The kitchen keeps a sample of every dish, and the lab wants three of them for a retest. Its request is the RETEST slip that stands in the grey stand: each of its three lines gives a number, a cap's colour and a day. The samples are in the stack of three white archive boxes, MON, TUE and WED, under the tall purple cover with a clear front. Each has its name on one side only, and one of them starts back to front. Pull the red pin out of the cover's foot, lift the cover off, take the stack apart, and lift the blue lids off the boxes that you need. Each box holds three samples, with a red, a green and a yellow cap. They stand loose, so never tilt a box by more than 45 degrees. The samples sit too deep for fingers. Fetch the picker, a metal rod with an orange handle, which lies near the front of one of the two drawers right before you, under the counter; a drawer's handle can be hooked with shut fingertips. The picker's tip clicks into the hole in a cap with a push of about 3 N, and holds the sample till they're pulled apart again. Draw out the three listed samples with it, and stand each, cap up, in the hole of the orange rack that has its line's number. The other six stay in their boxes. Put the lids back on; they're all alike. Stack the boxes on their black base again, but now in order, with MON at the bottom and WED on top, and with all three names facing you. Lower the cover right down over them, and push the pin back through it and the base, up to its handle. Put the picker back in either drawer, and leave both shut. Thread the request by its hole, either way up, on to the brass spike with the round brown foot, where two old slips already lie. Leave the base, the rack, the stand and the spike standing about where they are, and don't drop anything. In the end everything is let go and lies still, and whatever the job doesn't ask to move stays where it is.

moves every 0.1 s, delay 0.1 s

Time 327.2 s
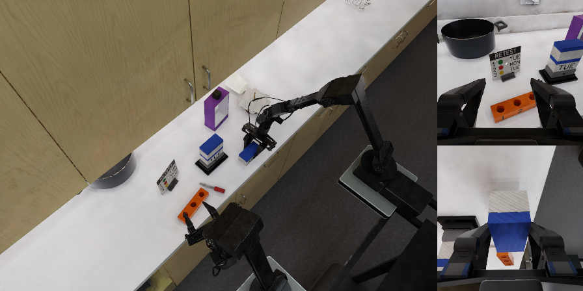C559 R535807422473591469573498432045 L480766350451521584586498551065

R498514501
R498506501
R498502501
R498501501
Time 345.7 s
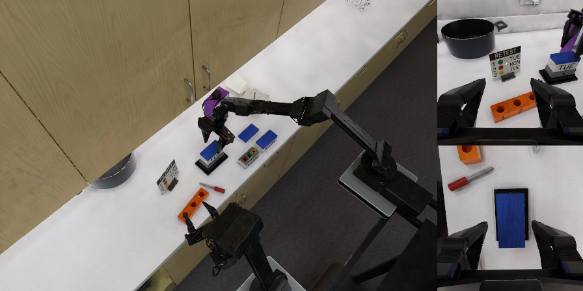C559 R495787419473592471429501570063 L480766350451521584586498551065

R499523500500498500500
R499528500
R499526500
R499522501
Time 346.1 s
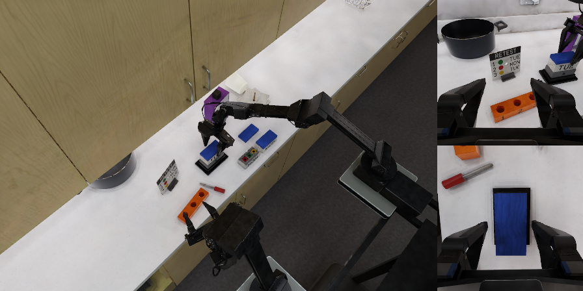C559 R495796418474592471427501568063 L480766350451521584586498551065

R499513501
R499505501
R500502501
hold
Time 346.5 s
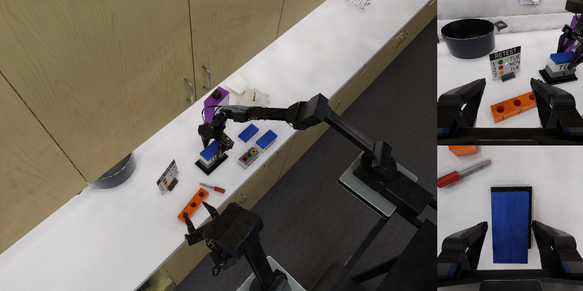C559 R495799418474592471427501568063 L480766350451521584586498551065

hold
hold
hold
R500501500500501500471
R501501500500500500471
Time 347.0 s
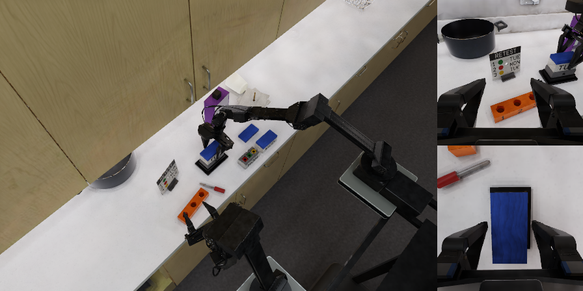C559 R494799419473592471427501569052 L480766350451521584586498551065

R501501500500500499482
R501501500500500499490
R501501500500500499490
R501501500500500500490
R500492500
R499482500
R511481490
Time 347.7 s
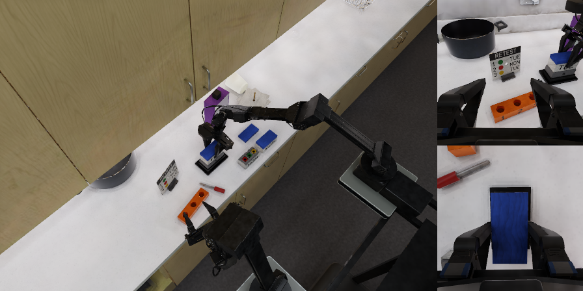C559 R495799418474592470427502569045 L480766350451521584586498551065

R521479480
R530480469
R535482462501500503490
R539496458501500503490
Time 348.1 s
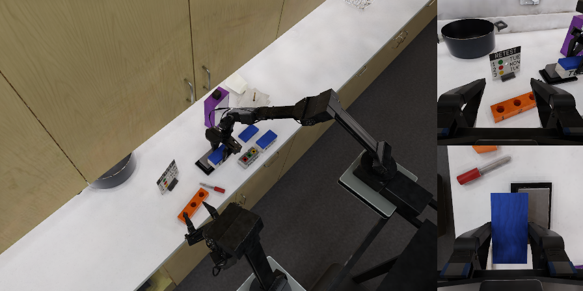C559 R506796409476592470428503569045 L480766350451521584586498551065

R541509458
R527526473
R511537488
R503532498
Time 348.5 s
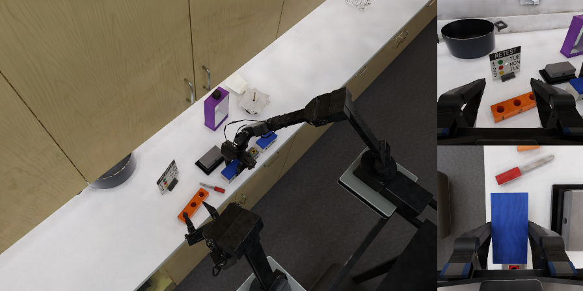C559 R516804398473592471427500568045 L480766350451521584586498551065

R503528500
R503515501
R502507502
R501502502
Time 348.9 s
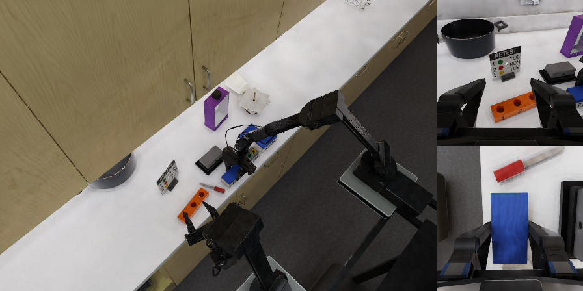C559 R517811398474592471427501569045 L480766350451521584586498551065

R501502502
R500500502500500500520
R501501502500500500520
R501500501500500500514
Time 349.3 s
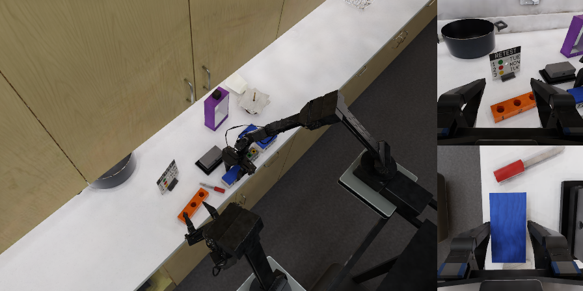C559 R517811398474592471427501569062 L480766350451521584586498551065

hold
R502498501504500496500
R501496501507500493500
R499492500511499490500
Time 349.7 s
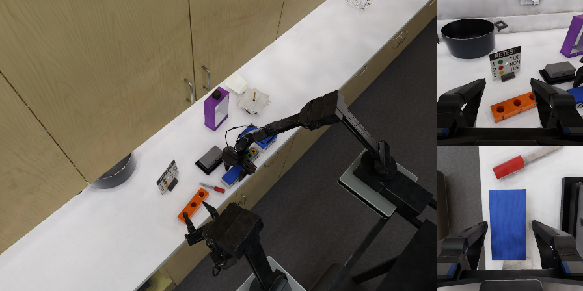C559 R518811399478594475429502570063 L480766350451521584586498551065

R497488498514498489500
R497487497515497488500
R497487498515497488500
R498489499514497489500
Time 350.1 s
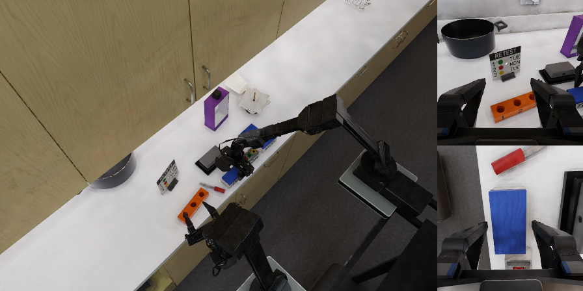C559 R518808399493599490429502570063 L480766350451521584586498551065

R499491500512498490500
R498494500508498494500
R497496499504499498500
R497498499
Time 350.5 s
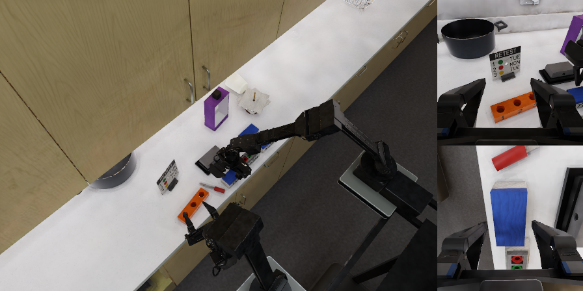C559 R519806399503600500428502569063 L480766350451521584586498551065

R497498499
R497498499
R497498499
R498498498
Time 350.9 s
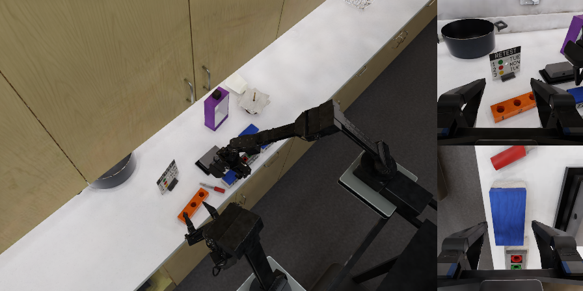C559 R518806400502600501428501569063 L480766350451521584586498551065

R499499498
R499499498
hold
hold
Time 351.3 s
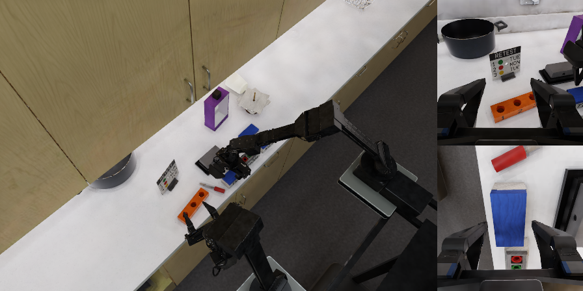C559 R518806399502600501428501569063 L480766350451521584586498551065

hold
R499499501500500500471
R500500500500500500471
R500500500500500500482
R500500500500500500492
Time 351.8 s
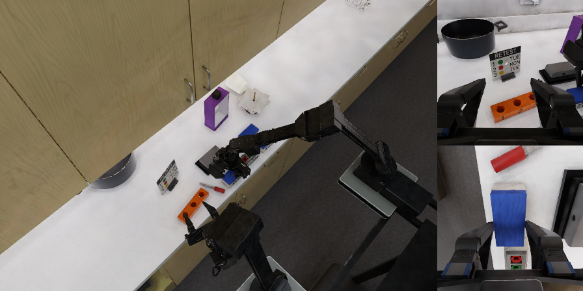C559 R518806399502600501428501569043 L480766350451521584586498551065

R500500500500500500492
R500500500500500500492
R499496501
R497492501500500502490
R496488501
R495484501500500503490
R502478512
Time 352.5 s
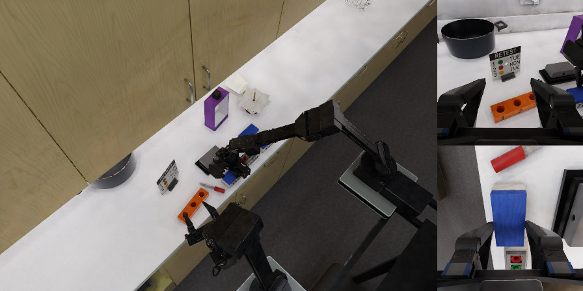C559 R517805399502600501428501569043 L480766350451521584586498551065

R508475524
R523479547500500500490
R533485565
R523493576500502499490
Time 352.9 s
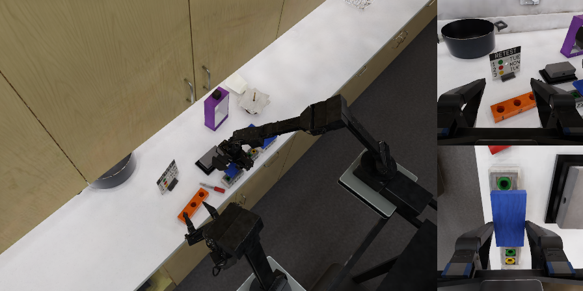C559 R523799410501600501426500567043 L480766350451521584586498551065

R508498579
R491514566
R482532552
R486537528
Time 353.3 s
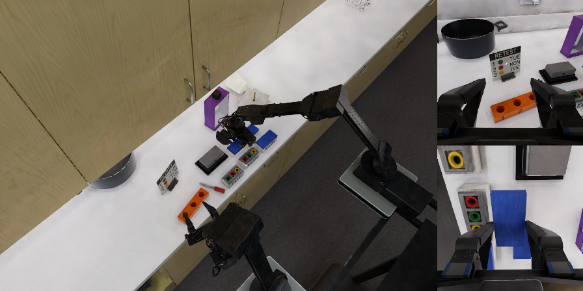C559 R522803435501600501428500569043 L480766350451521584586498551065

R493533511
R498526503
R500521502
R500512502
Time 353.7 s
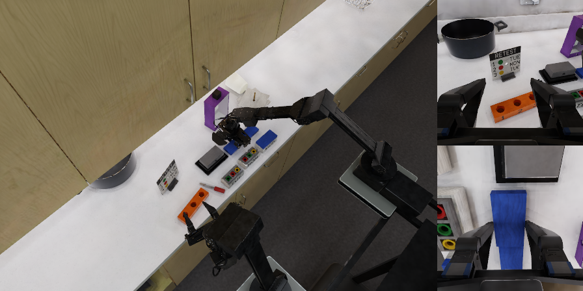C559 R520813437502600501428501569043 L480766350451521584586498551065

R500505502
R500502502
R500502502
R500501502
R501501502
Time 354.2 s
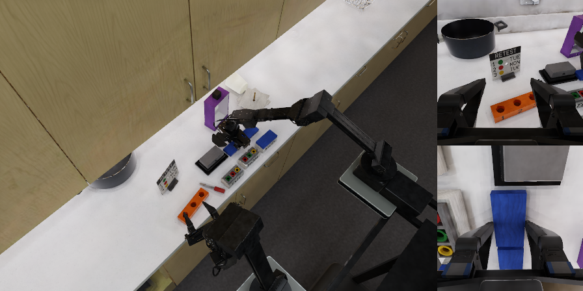C559 R520814437501600501427501569043 L480766350451521584586498551065

hold
R501501501
R501501501
R502501502
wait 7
R501500500500500499522
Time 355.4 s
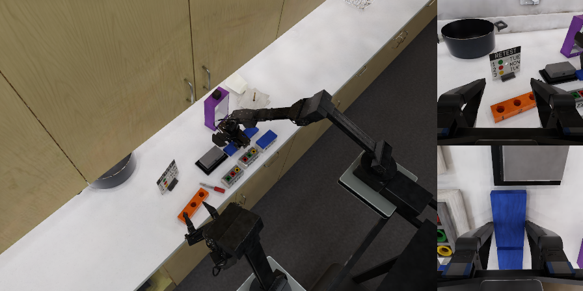C559 R520814437501600500427501569043 L480766350451521584586498551065

R500499499500500499522
R499499499500500499515
R498499498
R498488498
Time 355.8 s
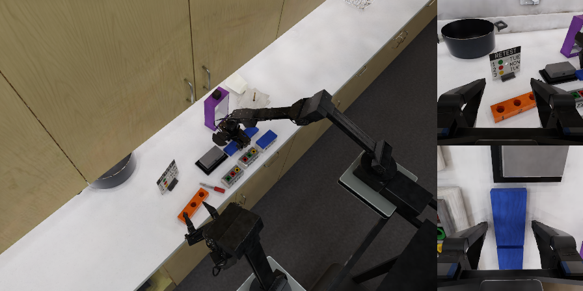C559 R521814438502600500427501569063 L480766350451521584586498551065

R496477498
R502459495499507504460
R507442493499513509460
R518451489498523514460
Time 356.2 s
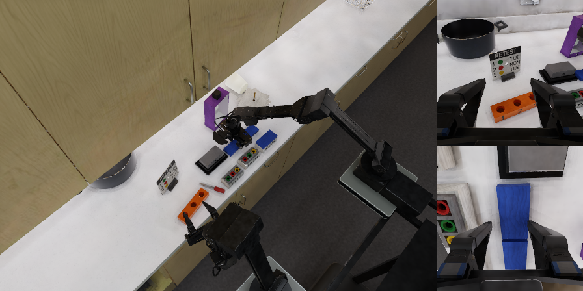C559 R523805436500600499432501574031 L480766350451521584586498551065

R528470487497530516468
R536485484497536518481
R540491483498539519500
R543493483501541520500
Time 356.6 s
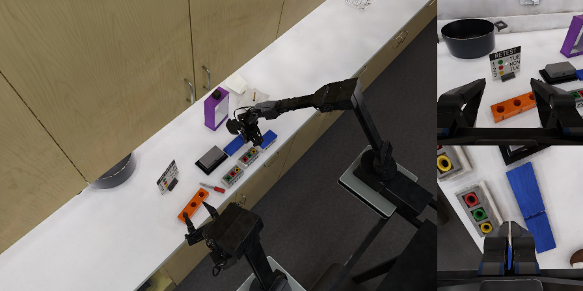C559 R534799431480598500469493595000 L480766350451521584586498551065

R546495483502541519500
R539496487502534516500
R532497489502526514500
R526498490502521511500
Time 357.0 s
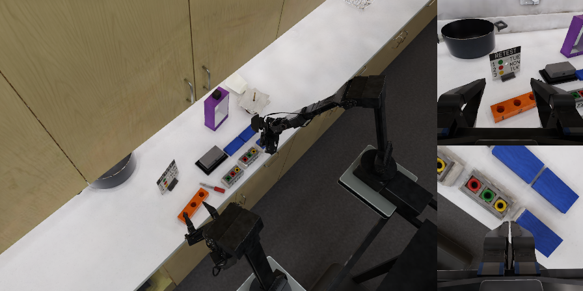C559 R548797428464592516516489598000 L480766350451521584586498551065

R524499490501519510500
R534502494501527515500
R546505498502535520500
R541523500503529517500
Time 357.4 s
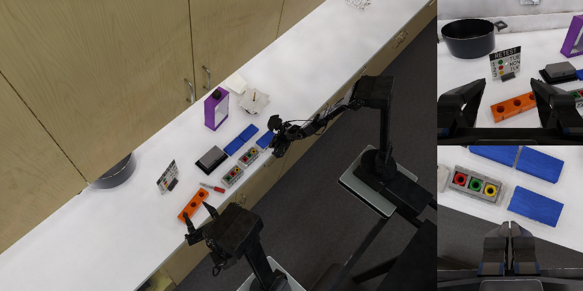C559 R559797428456584533552494585000 L480766350451521584586498551065

R533542500503520512500
R523558496501511506500
R517563494500505503500
R510565494
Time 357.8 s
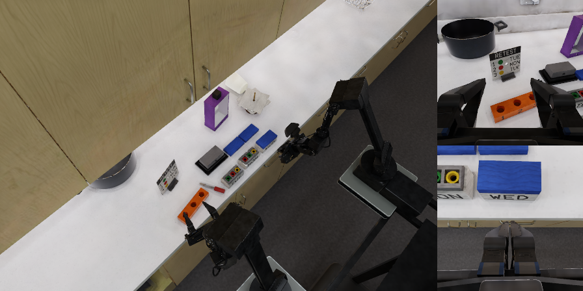C559 R567813430455577545569499572000 L480766350451521584586498551065

R506564495500500500500
R505554495
R504542494
R504525494
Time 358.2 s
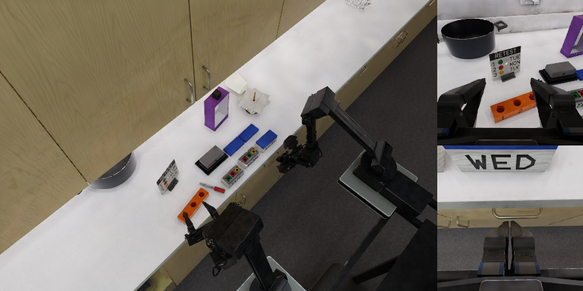C559 R568832430455576546570499572000 L480766350451521584586498551065

R504512494
R503505493
R504504494
R504504493
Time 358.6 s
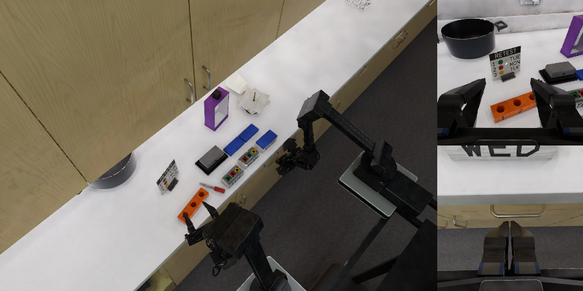C559 R568834430454576546570499572000 L480766350451521584586498551065

R505504493
R503503494
R502501496
R502501497
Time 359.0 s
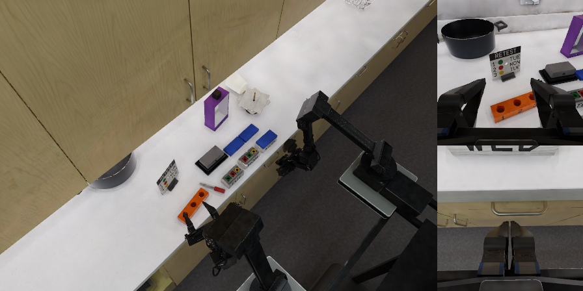C559 R568835429454577545569499572000 L480766350451521584586498551065

R502500498
R502500499
R502500499
hold
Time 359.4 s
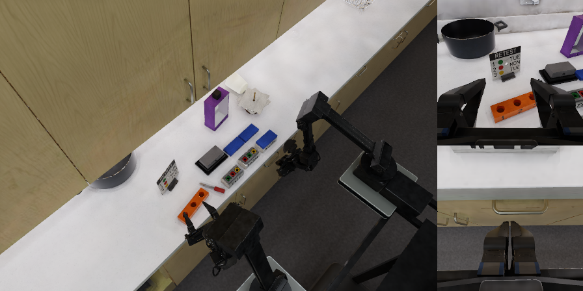C559 R568835428454577545569499572000 L480766350451521584586498551065

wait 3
R495505506501500501500
R488509512
R482514519502500502500
R479517523503501503500
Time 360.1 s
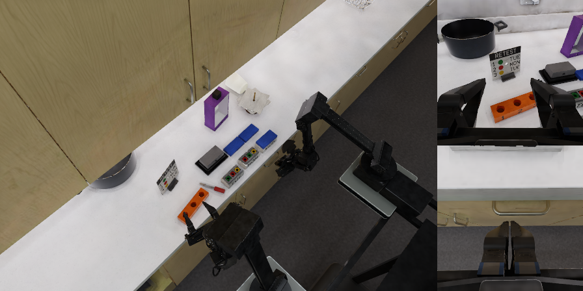C559 R566838430454577545569499573000 L480766350451521584586498551065

R484519520502501502500
R488518514
R493511509
R497506506
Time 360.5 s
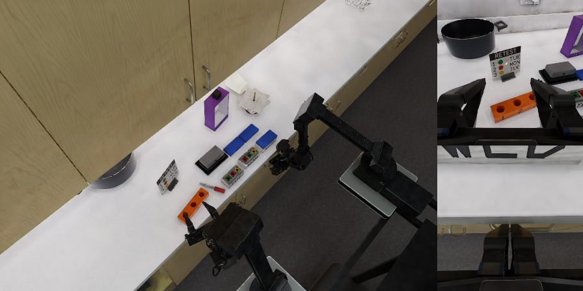C559 R561843435452575546569499572000 L480766350451521584586498551065

R499503503
R499502503
R506502497498500498500
R513503490496500495500
R522503481493500492500
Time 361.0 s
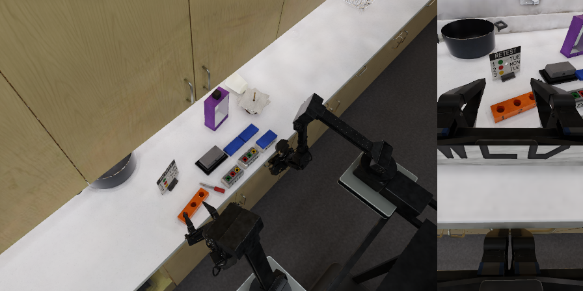C559 R561844435453575546569499572000 L480766350451521584586498551065

R531504473491500490500
R540505463489500488500
R546505456489500488500
R551506453489499487500
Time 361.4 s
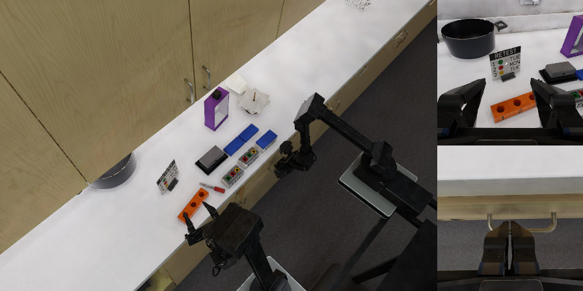C559 R571844426461583538570500571000 L480766350451521584586498551065

R553506451489499487500
R545505459491499489500
R536504467493498491500
R522503481496499494500
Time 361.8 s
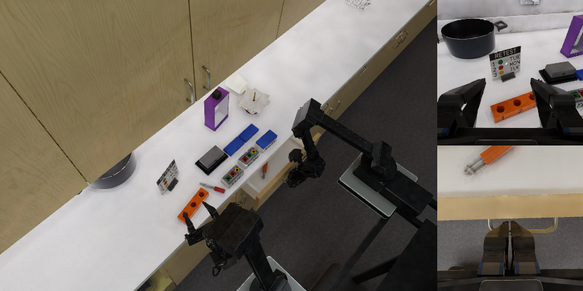C559 R585845412470591529569500572000 L480766350451521584586498551065

R511501491498499497500
R506489496498500497500
R505479497497500497500
R504459497495500494500
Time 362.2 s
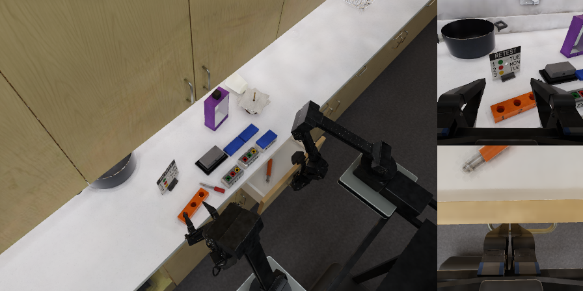C559 R588843409474593526569499572000 L480766350451521584586498551065

R503445498493500493500
R500442501491495491500
R499447504489490490500
R495465510492473487500
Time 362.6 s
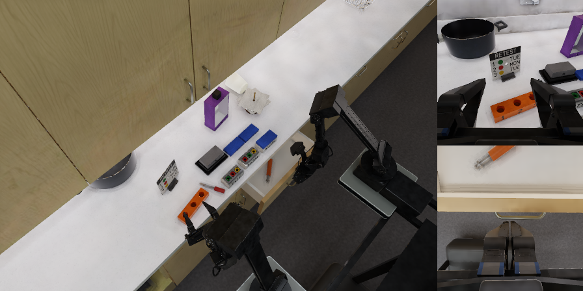C559 R588824409483597514564500576000 L480766350451521584586498551065

R490481516496458485500
R485493519498449485500
R482497520498448485500
R482498521498447485500
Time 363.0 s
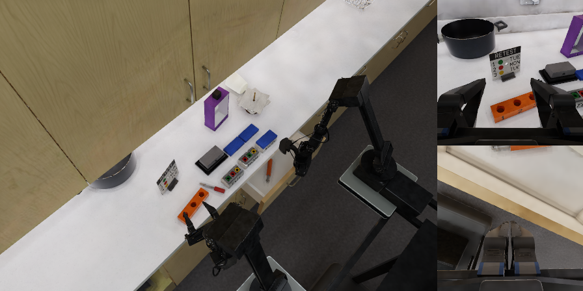C559 R586821413498600502510498599000 L480766350451521584586498551065

R483498521499447484500
R485500519504449482500
R486500516509450481500
R487499512510458484500
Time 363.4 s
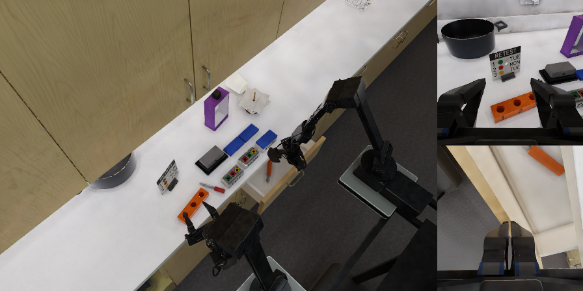C559 R583821419518598509449502586000 L480766350451521584586498551065

R489499510510469488500
R492499507507484494500
R493499505504493498500
R494499503
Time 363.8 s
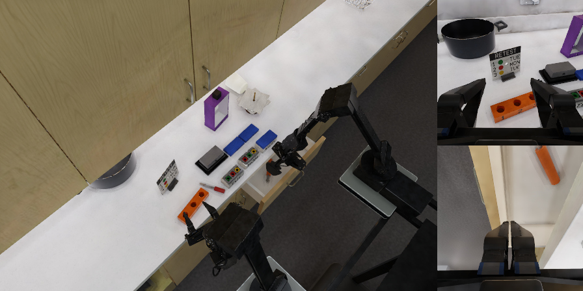C559 R582821421524595522428502569000 L480766350451521584586498551065

R494499502
R494499502
R494499502
R496499501
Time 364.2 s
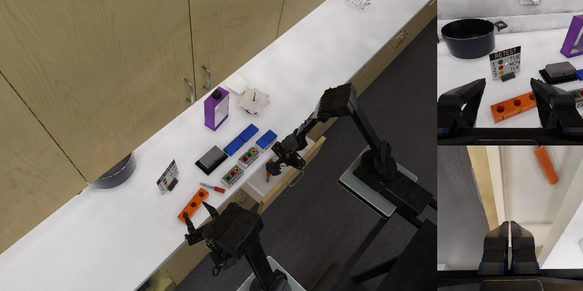C559 R581821422524594523428502569000 L480766350451521584586498551065

R497500500
R499500500
hold
hold
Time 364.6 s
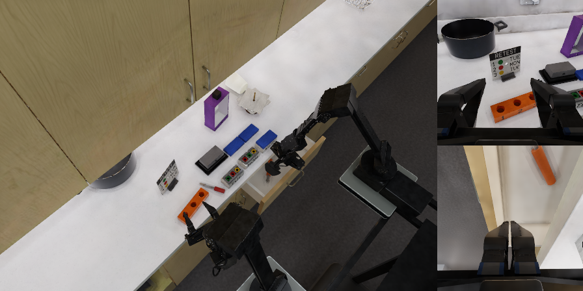C559 R581821422523595523428501569000 L480766350451521584586498551065

hold
R498508502
R497517503
R499524501
R502527499
R507519495
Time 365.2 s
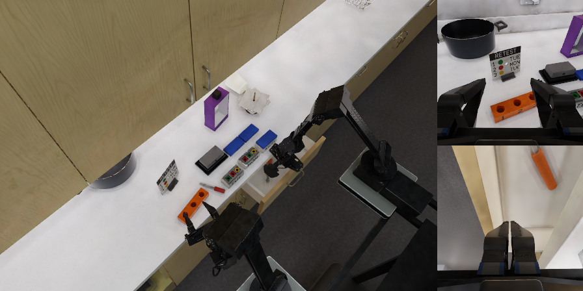C559 R581828422524594523428501569000 L480766350451521584586498551065

R510510491
R511503488
R516502486
R523501480
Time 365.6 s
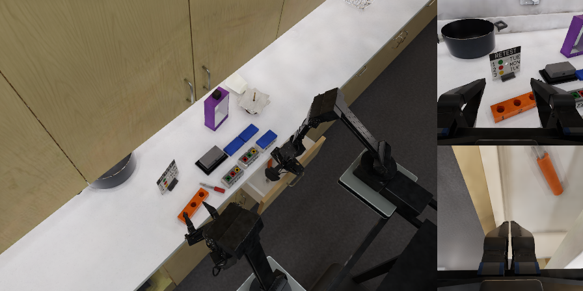C559 R583830419523595524428500570000 L480766350451521584586498551065

R530500475
R539500466499498498500
R544500461498497498500
R545499460498497498500
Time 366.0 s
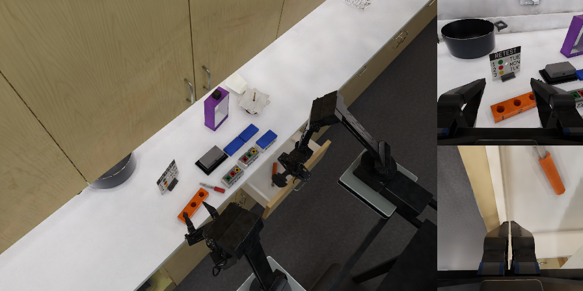C559 R591830411521595525430497571000 L480766350451521584586498551065

R546499461498496497500
R541500467498496496500
R536500473498496496500
R525499484498497497500
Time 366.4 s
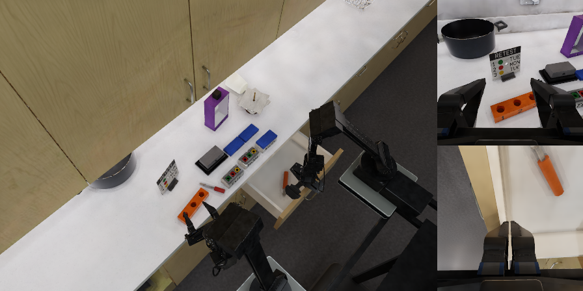C559 R602830400520595525429497571000 L480766350451521584586498551065

R517499492498497497500
R510498498498505497500
R507498500499512497500
R504497502499521498500
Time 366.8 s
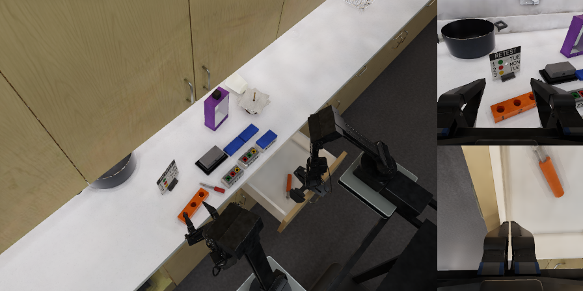C559 R604830398523595523431499572000 L480766350451521584586498551065

R498496503499526499500
R494496504500529500500
R491496504500532501500
R490496504500536501500
